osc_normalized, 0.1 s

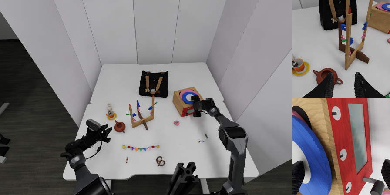R 558 -256 122, 59 6 -80, -80 -7 -60, 100. L 303 305 255, 77 -46 -44, -51 -86 -1, 26. Camera -129 78 961, 68 1 -73, 0 -100 -2

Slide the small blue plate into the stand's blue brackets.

[-0.046, -0.003, 0.000, 0.000, 0.000, 0.000, -0.98, 0.000, 0.000, 0.000, 0.000, 0.000, 0.000, 0.46]
